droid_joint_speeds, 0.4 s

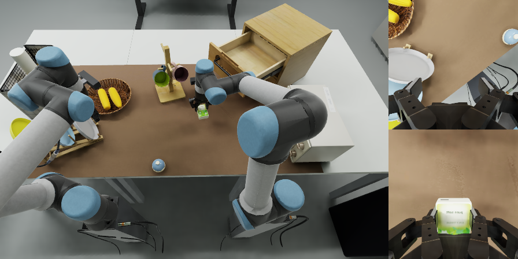R joints -162 -73 105 -123 -90 7, 488 -88 120, 0 0 -100, 19 -98 0, 42. L joints -204 -117 116 -89 -90 17, 328 384 309, 0 0 -100, -66 -75 0, 85. Camera -193 -9 1022, 52 -3 -85, -4 -100 1

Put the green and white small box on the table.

[0.06, 0.02, 0.14, -0.16, 0.00, 0.06, 0.98, 0.00, 0.00, 0.00, 0.00, 0.00, 0.00, 0.00]
